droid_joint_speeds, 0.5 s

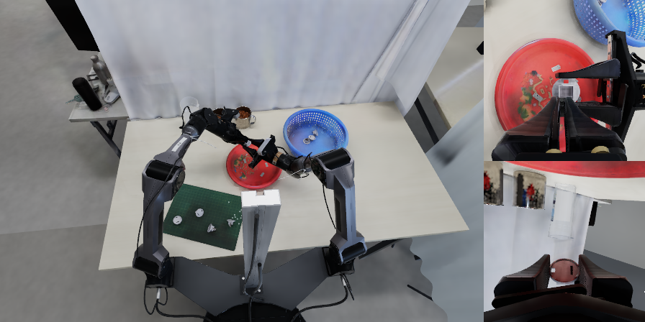R joints 18 125 -55 -35 -63 7, 445 -27 132, 64 76 -13, -77 63 -12, 33. L joints -22 126 -109 -35 60 28, 443 0 158, 12 -59 -80, -61 -68 40, 8. Camera -161 35 972, 53 -3 -85, -6 -100 0

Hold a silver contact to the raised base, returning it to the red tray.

[0.00, 0.00, 0.01, 0.00, 0.00, 0.00, 1.00, -0.01, 0.03, -0.01, 0.00, -0.02, 0.00, 1.00]
